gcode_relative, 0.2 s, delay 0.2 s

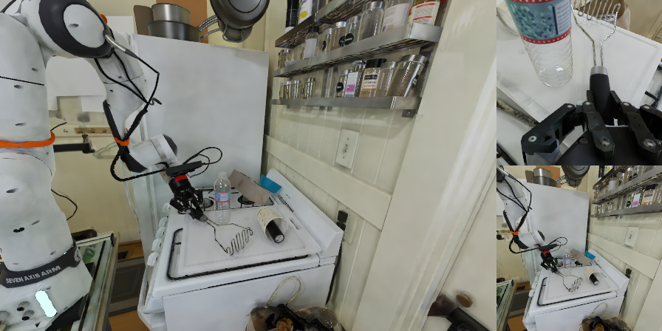R 387 82 98, 29 -74 -60, -93 -37 1, 26. Camera 260 -544 507, 45 84 -32, 89 -46 5

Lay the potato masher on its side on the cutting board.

G91 G1 X-0.1 Y0.1 Z0.3 A0.0 B0.0 C0.0 S6.4
